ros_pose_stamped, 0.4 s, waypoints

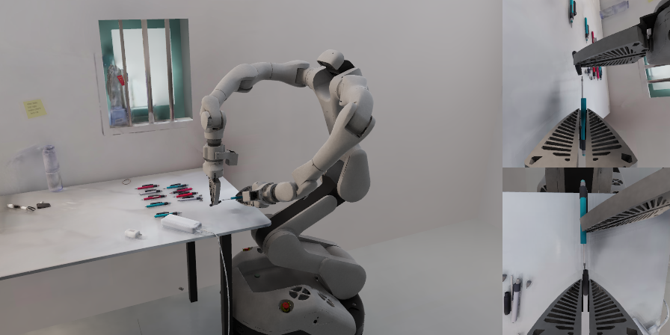R 529 44 49, 3 1 -100, -8 100 0, 9. L 423 44 48, 32 -86 -38, -3 -42 91, 9. Camera 975 1682 810, -32 -88 -34, -94 35 0
right_pose: {position: {x: 0.5288, y: 0.0437, z: 0.0487}, orientation: {x: -0.039, y: 0.999, z: 0.002, w: 0.015}}
right_gripper: {position: 0.0091}
left_pose: {position: {x: 0.4233, y: 0.0437, z: 0.0481}, orientation: {x: 0.829, y: 0.076, z: 0.146, w: 0.535}}
left_gripper: {position: 0.0087}

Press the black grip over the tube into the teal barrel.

right_pose: {position: {x: 0.5288, y: 0.0437, z: 0.0486}, orientation: {x: -0.040, y: 0.999, z: 0.003, w: 0.015}}
right_gripper: {position: 0.0000}
left_pose: {position: {x: 0.4212, y: 0.0464, z: 0.0462}, orientation: {x: 0.830, y: 0.077, z: 0.145, w: 0.532}}
left_gripper: {position: 0.0000}
